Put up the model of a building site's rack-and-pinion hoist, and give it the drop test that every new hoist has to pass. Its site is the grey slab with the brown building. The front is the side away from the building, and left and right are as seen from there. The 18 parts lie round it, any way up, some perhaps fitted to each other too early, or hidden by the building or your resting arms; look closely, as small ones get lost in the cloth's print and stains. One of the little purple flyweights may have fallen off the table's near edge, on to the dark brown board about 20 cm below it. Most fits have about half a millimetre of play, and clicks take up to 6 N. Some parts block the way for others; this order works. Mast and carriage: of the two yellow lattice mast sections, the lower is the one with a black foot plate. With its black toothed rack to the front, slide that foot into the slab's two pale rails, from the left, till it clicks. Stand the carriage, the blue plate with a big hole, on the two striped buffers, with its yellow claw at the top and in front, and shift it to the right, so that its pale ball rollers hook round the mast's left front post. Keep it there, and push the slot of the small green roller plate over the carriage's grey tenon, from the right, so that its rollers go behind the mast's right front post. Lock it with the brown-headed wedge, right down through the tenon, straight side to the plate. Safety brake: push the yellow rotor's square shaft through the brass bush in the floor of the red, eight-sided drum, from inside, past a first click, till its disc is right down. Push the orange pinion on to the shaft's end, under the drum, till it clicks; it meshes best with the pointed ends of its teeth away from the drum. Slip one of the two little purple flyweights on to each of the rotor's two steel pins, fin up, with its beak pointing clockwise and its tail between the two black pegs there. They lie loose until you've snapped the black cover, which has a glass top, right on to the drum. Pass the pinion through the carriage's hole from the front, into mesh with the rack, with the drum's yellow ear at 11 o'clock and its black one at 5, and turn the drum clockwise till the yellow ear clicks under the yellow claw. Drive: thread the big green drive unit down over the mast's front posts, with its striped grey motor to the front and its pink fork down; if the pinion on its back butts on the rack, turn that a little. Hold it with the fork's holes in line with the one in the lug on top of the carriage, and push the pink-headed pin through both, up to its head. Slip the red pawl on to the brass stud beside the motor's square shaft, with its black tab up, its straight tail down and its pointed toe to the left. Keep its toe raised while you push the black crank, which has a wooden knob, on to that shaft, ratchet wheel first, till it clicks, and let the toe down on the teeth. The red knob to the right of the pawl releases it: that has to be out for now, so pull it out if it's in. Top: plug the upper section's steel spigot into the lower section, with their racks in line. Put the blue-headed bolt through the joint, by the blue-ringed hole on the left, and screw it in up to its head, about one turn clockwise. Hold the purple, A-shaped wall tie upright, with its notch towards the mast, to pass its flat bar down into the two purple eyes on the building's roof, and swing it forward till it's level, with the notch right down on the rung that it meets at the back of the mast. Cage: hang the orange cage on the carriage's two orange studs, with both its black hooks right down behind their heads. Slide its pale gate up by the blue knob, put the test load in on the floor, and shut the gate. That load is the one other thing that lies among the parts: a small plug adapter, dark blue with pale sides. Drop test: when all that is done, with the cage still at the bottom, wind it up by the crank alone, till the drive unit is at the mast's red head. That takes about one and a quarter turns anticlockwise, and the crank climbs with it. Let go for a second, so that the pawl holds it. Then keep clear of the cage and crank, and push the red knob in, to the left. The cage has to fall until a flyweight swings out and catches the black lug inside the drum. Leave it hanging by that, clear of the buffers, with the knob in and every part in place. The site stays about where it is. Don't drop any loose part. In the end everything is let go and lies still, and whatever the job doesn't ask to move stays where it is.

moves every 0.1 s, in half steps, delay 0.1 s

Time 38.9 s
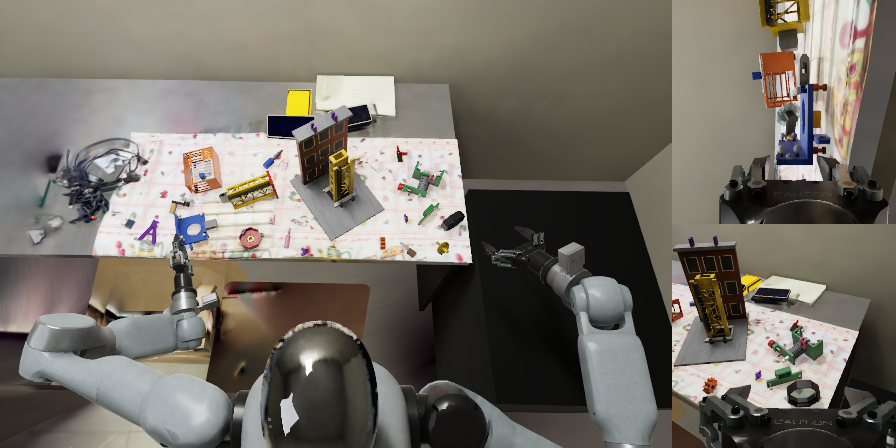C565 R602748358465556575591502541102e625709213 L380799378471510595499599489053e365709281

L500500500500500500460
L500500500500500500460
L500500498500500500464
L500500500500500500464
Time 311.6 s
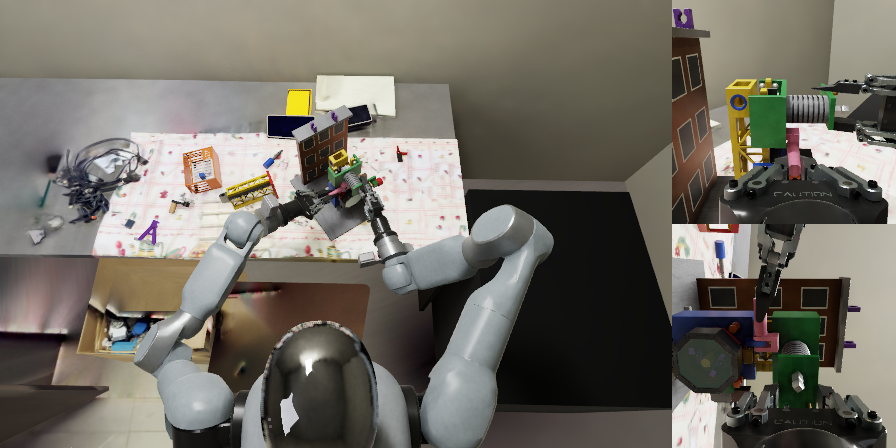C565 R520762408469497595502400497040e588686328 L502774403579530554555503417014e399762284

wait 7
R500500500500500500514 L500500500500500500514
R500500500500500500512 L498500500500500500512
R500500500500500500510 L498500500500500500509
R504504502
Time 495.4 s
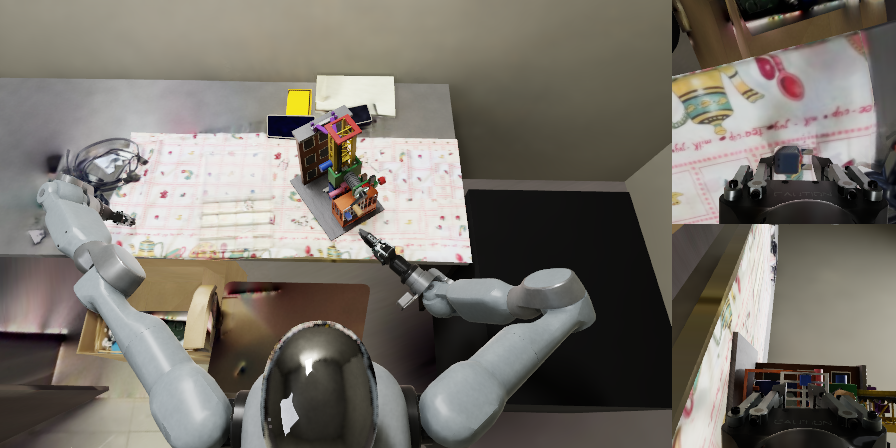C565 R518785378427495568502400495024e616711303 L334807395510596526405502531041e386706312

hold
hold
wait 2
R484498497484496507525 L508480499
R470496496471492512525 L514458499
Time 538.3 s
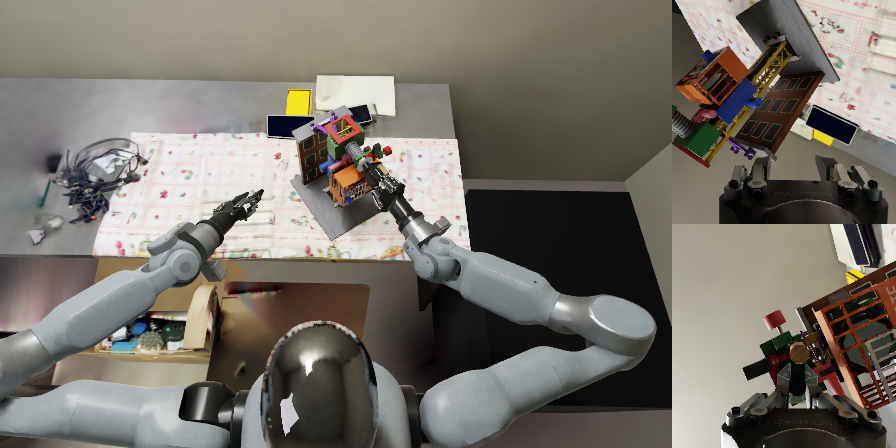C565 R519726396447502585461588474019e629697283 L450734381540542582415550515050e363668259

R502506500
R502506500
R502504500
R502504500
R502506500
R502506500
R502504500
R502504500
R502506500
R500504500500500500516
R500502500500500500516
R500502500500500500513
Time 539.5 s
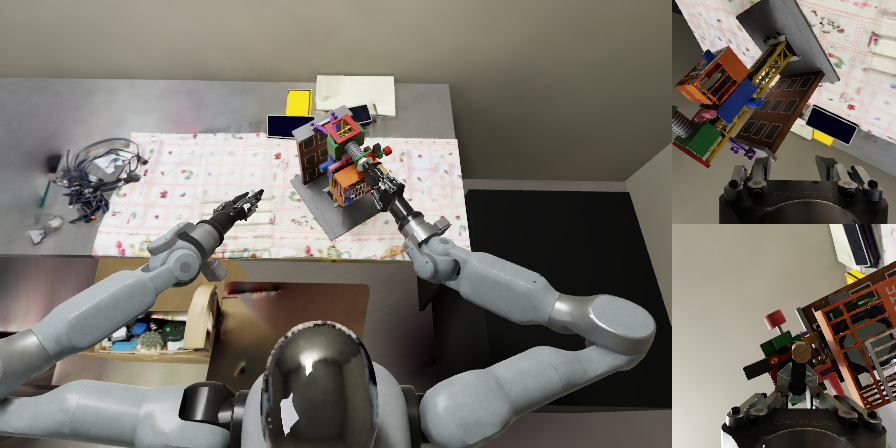C565 R519726396447502585461588473024e629697283 L450734381540542582415550515050e363668259

hold
hold
hold
hold
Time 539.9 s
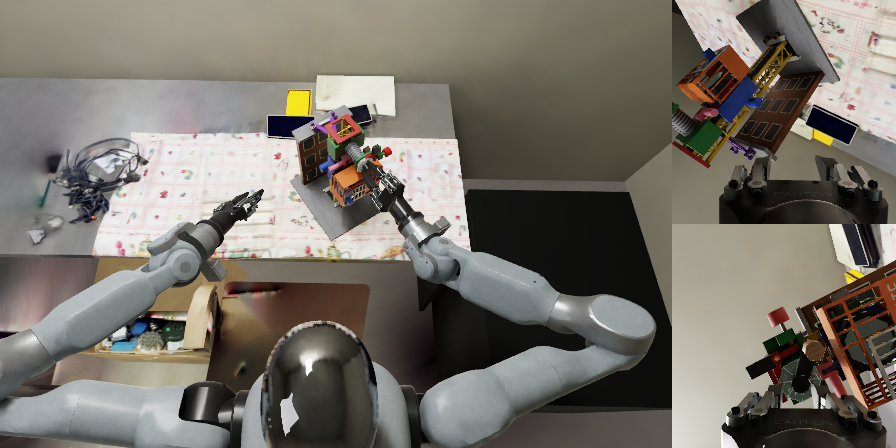C565 R519726396447502585461588473032e629697283 L450734381540542582415550515050e363668259

hold
R513500481
R522500466
R522504462
R511504477
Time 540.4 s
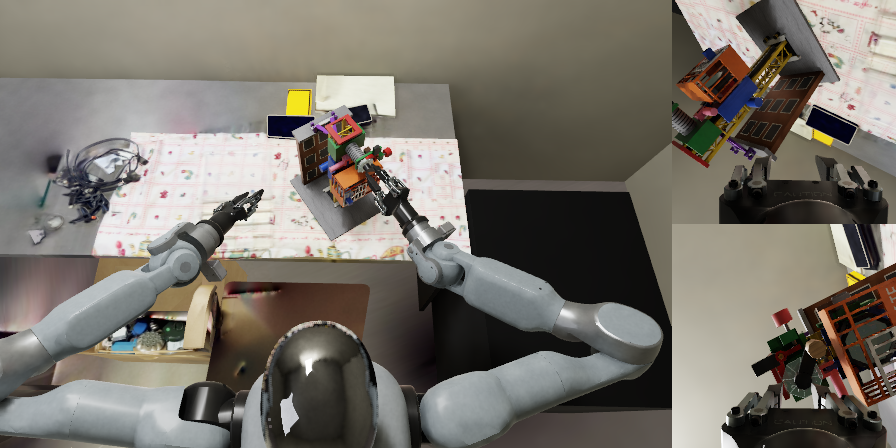C565 R522725393447502585461589474033e630697279 L450734381540542582415550515050e363668259

R509504479
R511504477
R511506479e505486480
R507506482e503486486
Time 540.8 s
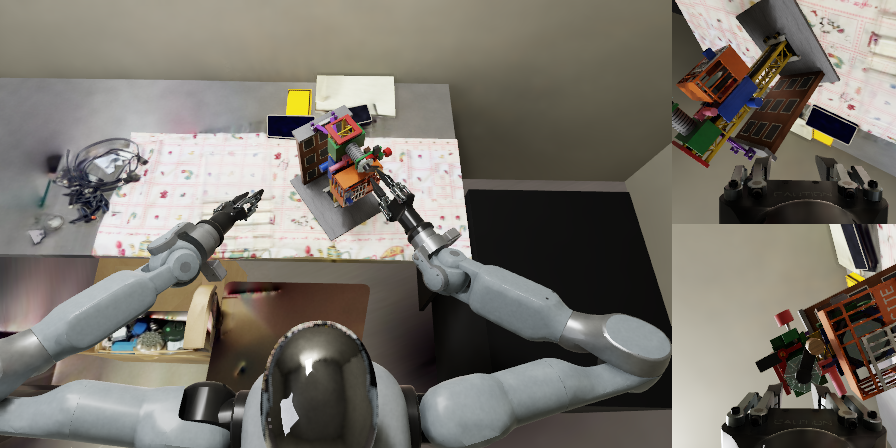C565 R524725389447502585461589474033e632696274 L450734381540542582415550515050e363668259

R507500486
R507500486
R507502484
R507504486
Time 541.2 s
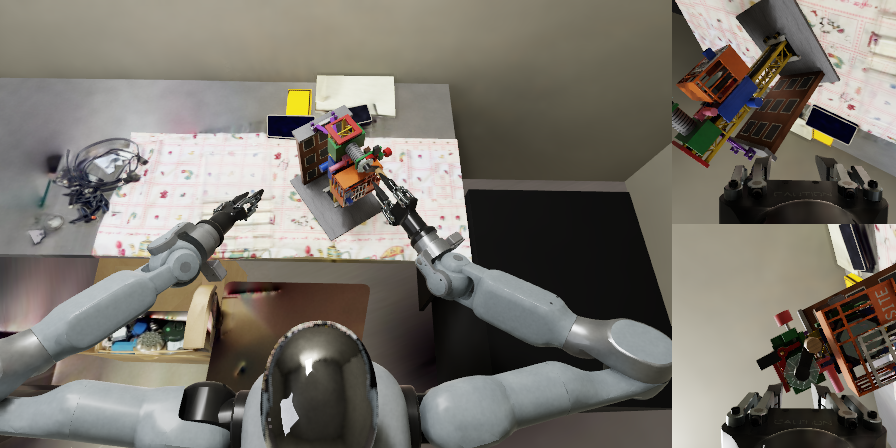C565 R525725386447502585461589474033e633695271 L450734381540542582415550515050e363668259

R503504490
R500504494
R498504496
R500504498
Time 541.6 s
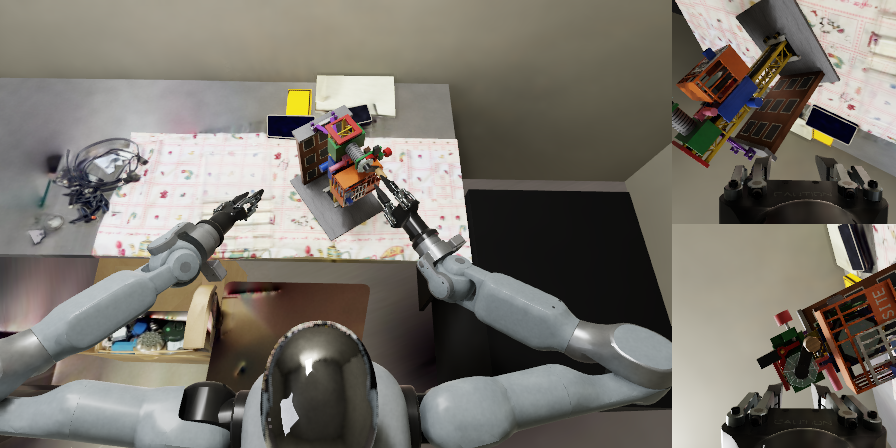C565 R526725385447502585461588474033e633695269 L450734381540542582415550515050e363668259

R500504498
R500504498
R500504496
R500504496
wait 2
R513492521496494500467
R527480546494488500467
R538472554498494500479
R545492549498492500500
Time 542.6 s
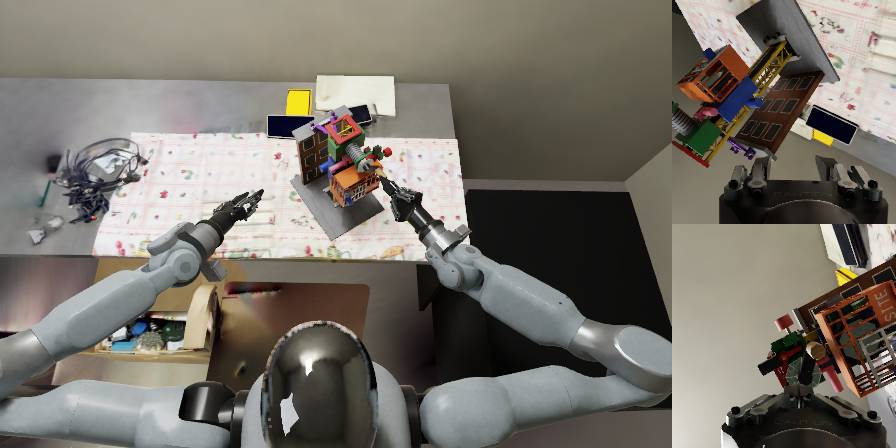C565 R528724389442505581463587468001e633694268 L450734381540542582415550515050e363668259

R549514547494488500500
R555516546494492500500
R539516550496492500500
R530520554496490500500
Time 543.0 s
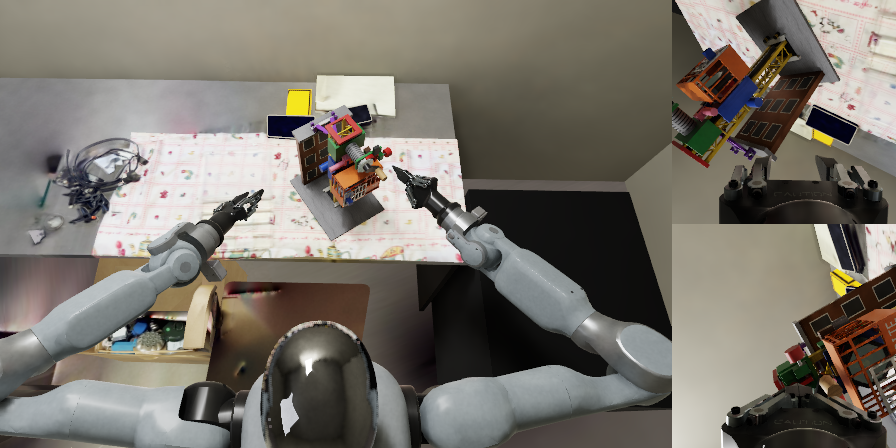C565 R536726397435507576465585462000e633694269 L450734381540542582415550515050e363668259

R528522552494492498500
R522516533
R506506528498498500500
R494502526498494502500
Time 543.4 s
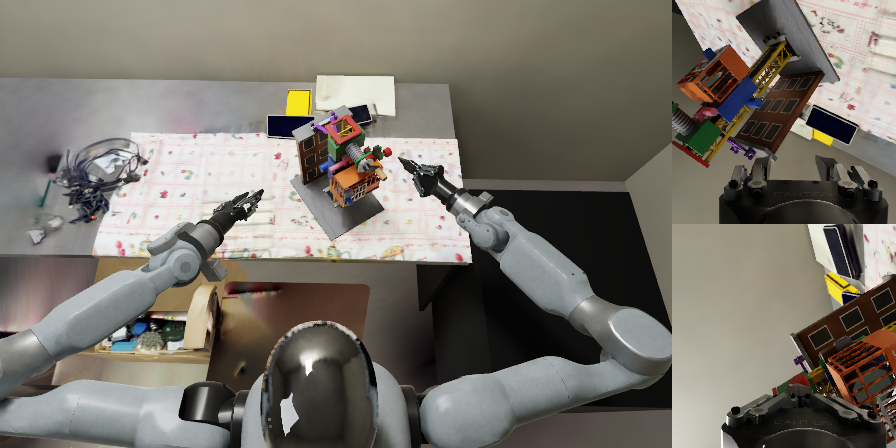C565 R540729405431510572467584457000e631693276 L450734381540542582415550515050e363668259

R496502528e488486535
R500502526498498500500e490486527
R497500520
R499500518
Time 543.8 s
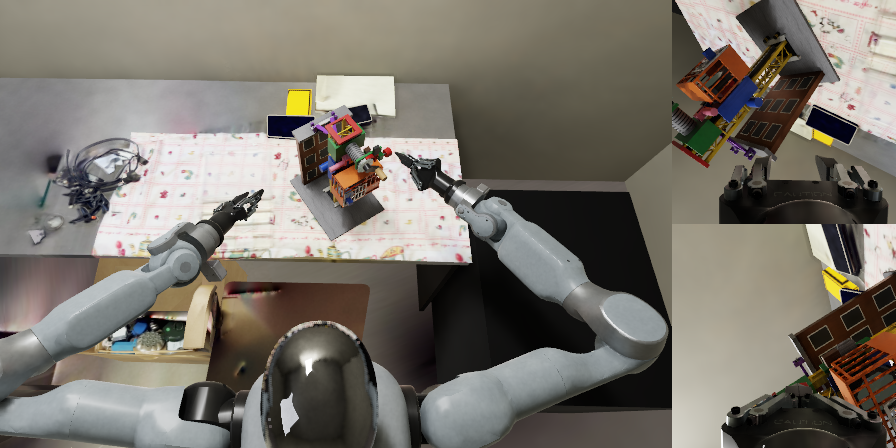C565 R539730410429510570468583455000e629691282 L450734381540542582415550515050e363668259

R497500516500498500500
R497500516
R499500516498498500500
R499500510
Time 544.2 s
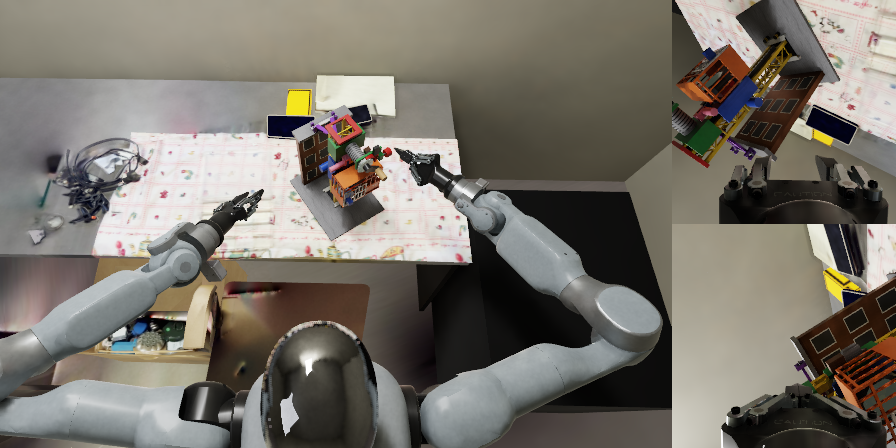C565 R538730413428511569469583454000e628691285 L450734381540542582415550515050e363668259

R500498506
hold
hold
hold
hold
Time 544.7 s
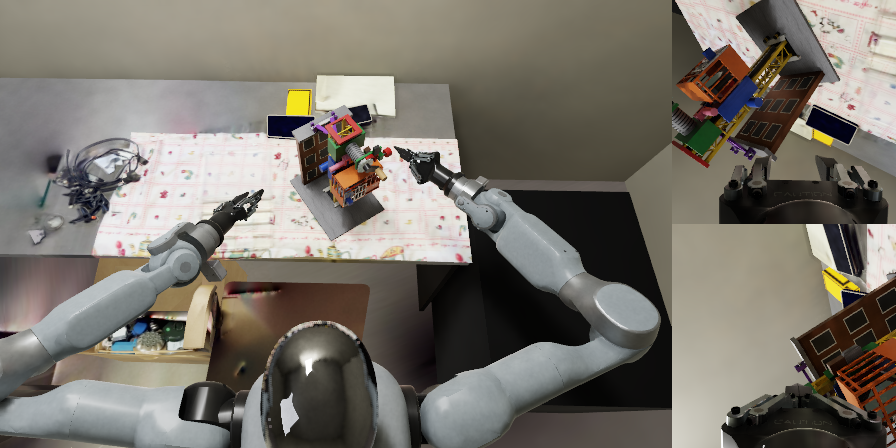C565 R538730414428511569469583454000e628691286 L450734381540542582415550515050e363668259

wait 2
R491500493
R485502487
R487500487
R491500491
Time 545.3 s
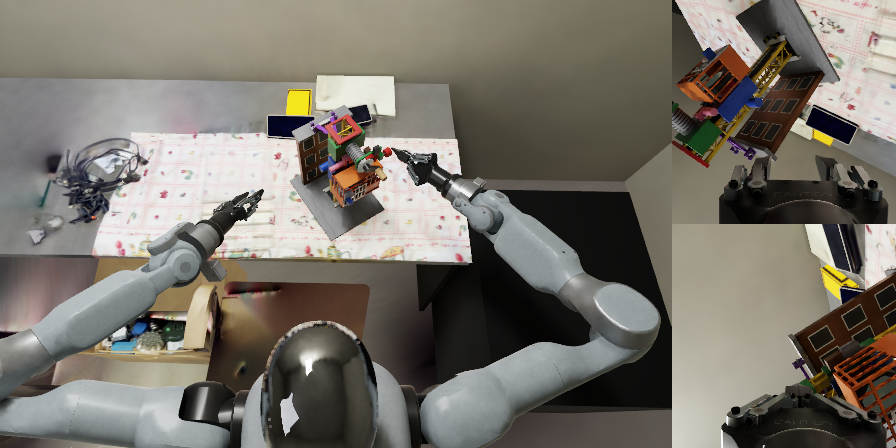C565 R536730412428511568469583454000e628691286 L450734381540542582415550515050e363668259

R491500493
R494500494
R491500493
R489500491
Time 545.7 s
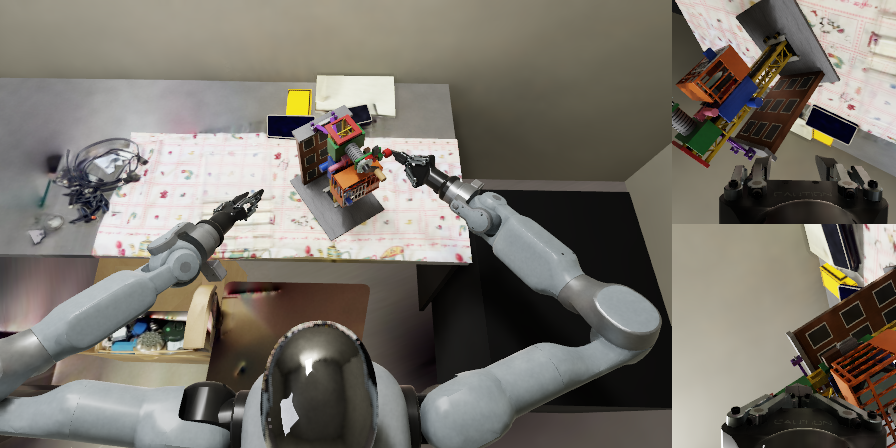C565 R535730411428511569469583454000e628691285 L450734381540542582415550515050e363668259

R487500489
R487500489
R489500493
R492500495
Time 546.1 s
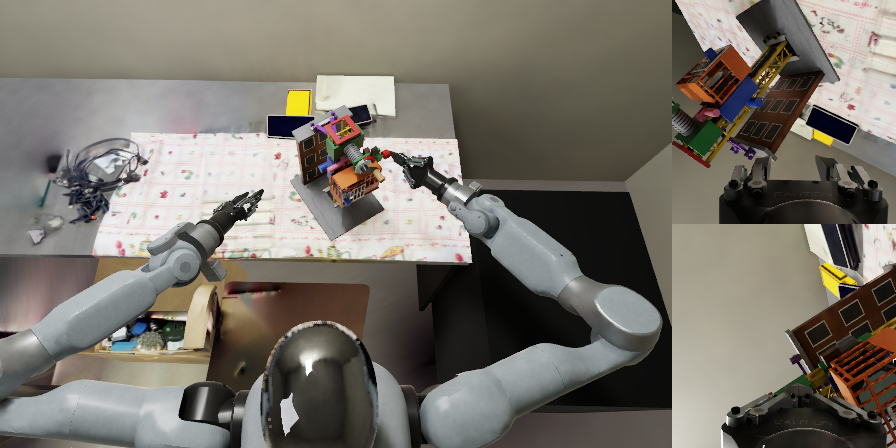C565 R534730411429511569468583454000e628691285 L450734381540542582415550515050e363668259

R494500494
R494500494
R494500494
R494500494
R494500494
R494500496
R496500498
hold
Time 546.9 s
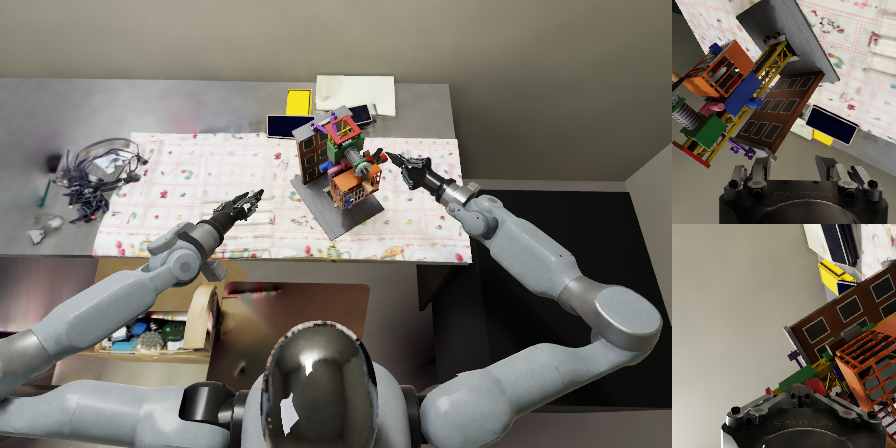C565 R532730410428511568469583454000e628691285 L450734381540542582415550515050e363668259

R504500502
R504500504
R504500504
R504500504
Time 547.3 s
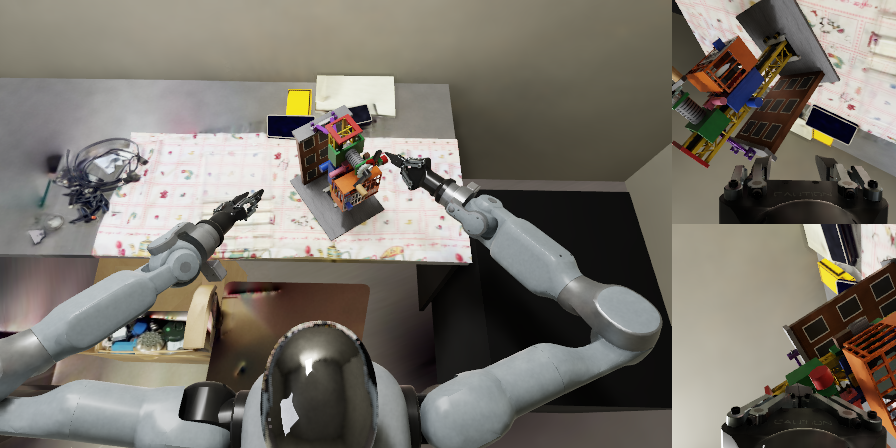C565 R532730409428511568469583454000e628691285 L450734381540542582415550515050e363668259

R504500502
R504500502
R504500502
R504500504
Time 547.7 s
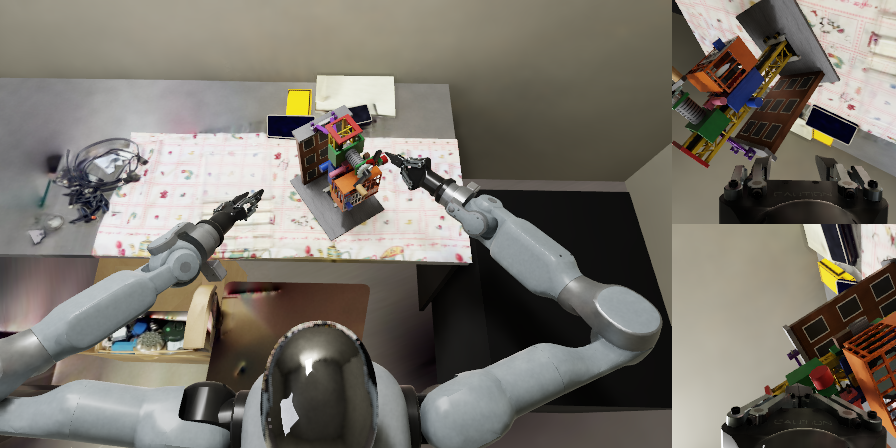C565 R532730409428511568469583454000e628691284 L450734381540542582415550515050e363668259

R504500504
R504502502
R528496494500500498540
R551488487500500498540
R567484480500502500540
R558488474500502500532
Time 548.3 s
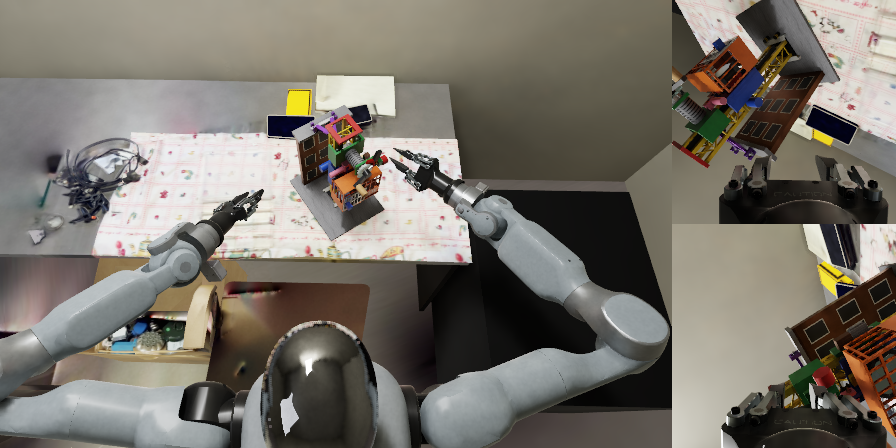C565 R538729407427512568470583453034e630691280 L450734381540542582415550515050e363668259

R548492475500502500520
R523494486500500500510
R519496489
R523496486
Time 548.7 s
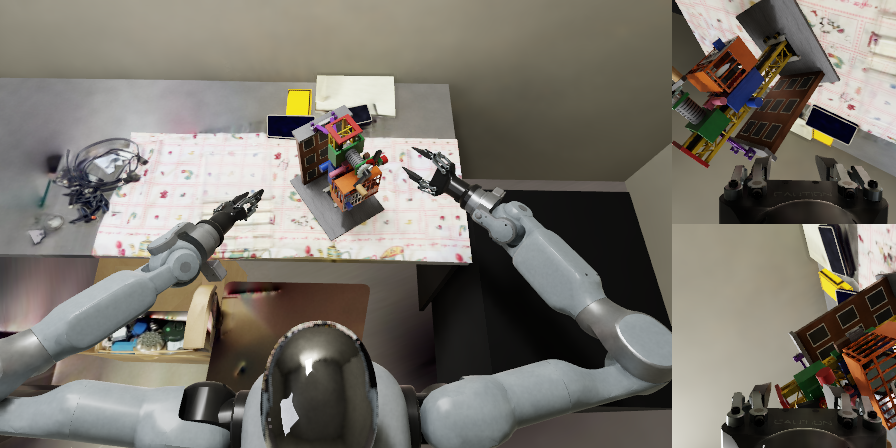C565 R546727403428512568470583453059e632692272 L450734381540542582415550515050e363668259

R527496488
R519496491
R515496491
R516496493
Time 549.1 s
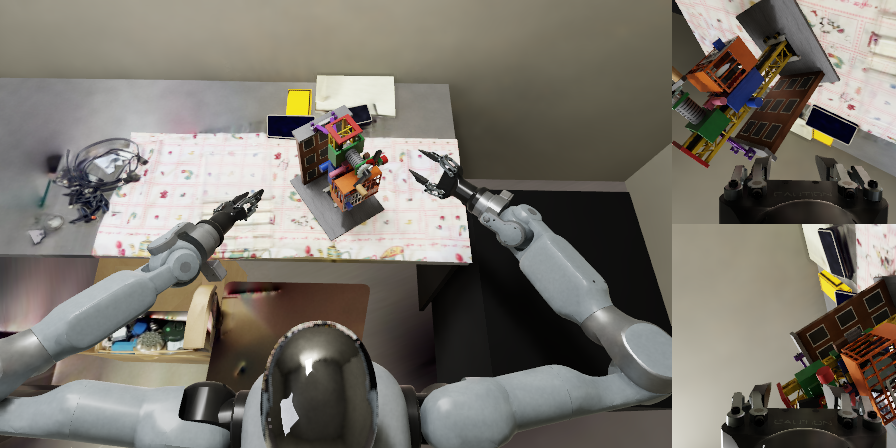C565 R550727401428512568470583453059e633692268 L450734381540542582415550515050e363668259

R514496493
R516496493
R514496493
R508496497
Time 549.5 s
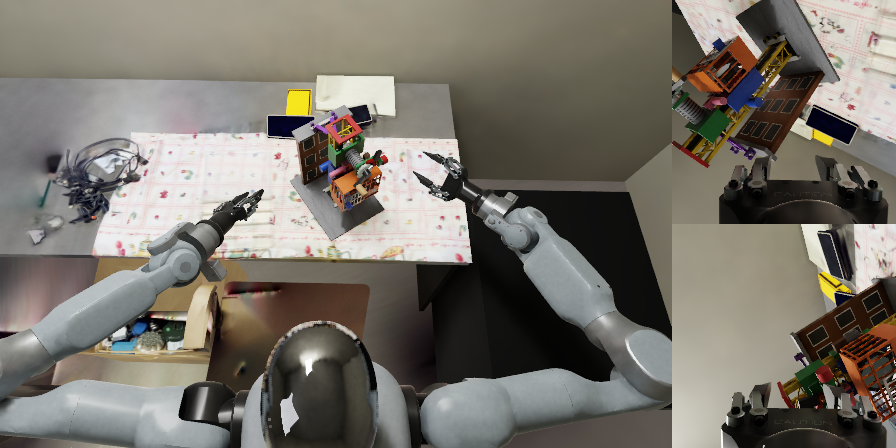C565 R553726399428512568470583453059e634693266 L450734381540542582415550515050e363668259

R504498500
hold
hold
hold
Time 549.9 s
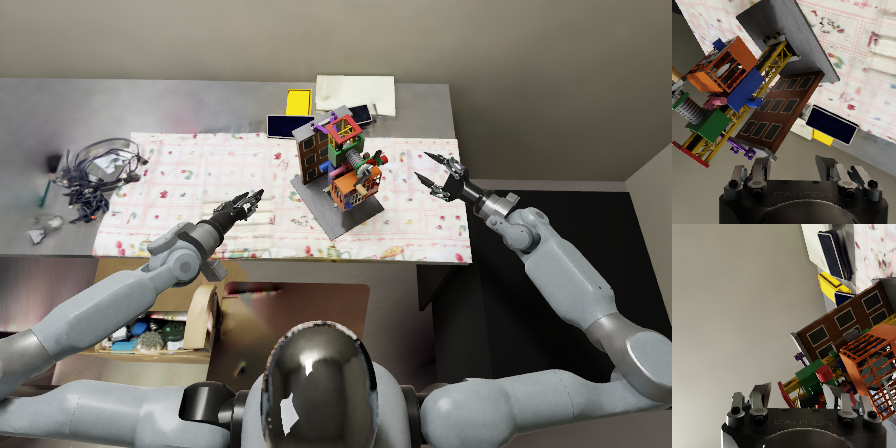C565 R553726399428512568470583453059e634693265 L450734381540542582415550515050e363668259

hold
hold
hold
hold
